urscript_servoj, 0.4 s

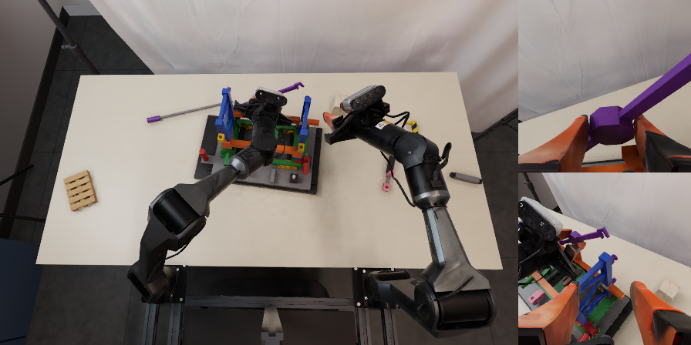R joints 6 79 -68 43 41 -46, 382 -161 328, 68 48 -55, 54 -84 -7, 50. L joints -36 122 -91 77 40 -79, 496 16 205, 90 2 -43, -13 -94 -31, 39. Camera 2 -3 980, 33 3 -94, 2 -100 -3
servoj([0.1078, 1.3755, -1.1927, 0.7546, 0.7088, -0.8047]) # right
rq_move(127) # right
servoj([-0.6201, 2.1378, -1.5889, 1.3475, 0.6956, -1.3708]) # left
rq_move(155) # left

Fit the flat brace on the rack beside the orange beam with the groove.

rq_move(126) # right
servoj([-0.6524, 2.1877, -1.6075, 1.3891, 0.7578, -1.3442]) # left
rq_move(255) # left
